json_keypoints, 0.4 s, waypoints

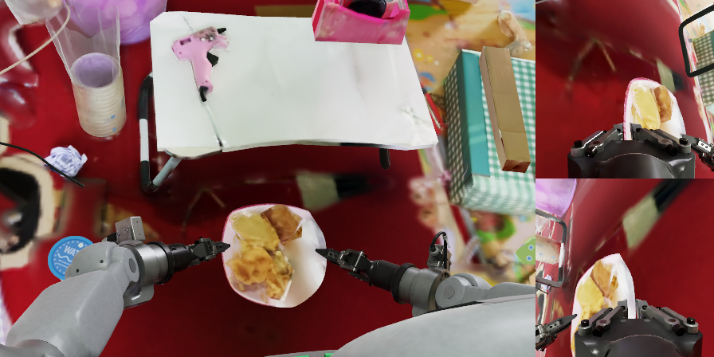R 438 -96 23, 56 62 -56, -6 -64 -77, 11. L 455 90 22, 39 -69 -61, -4 -67 74, 9. Camera 3 205 1080, 49 -17 -86, -9 -99 15
{"right": {"points": [371.5, -170.2, 90.1, 439.2, -86.6, 34.9, 437.3, -106.2, 11.3]}, "left": {"points": [408.0, 172.4, 95.3, 454.6, 79.9, 33.0, 455.9, 99.3, 11.7]}}

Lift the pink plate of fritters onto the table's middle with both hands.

{"right": {"points": [357.0, -170.4, 143.4, 424.6, -89.6, 84.8, 423.2, -104.0, 67.6]}, "left": {"points": [393.2, 171.4, 149.0, 439.8, 81.2, 84.3, 440.8, 95.4, 68.6]}}
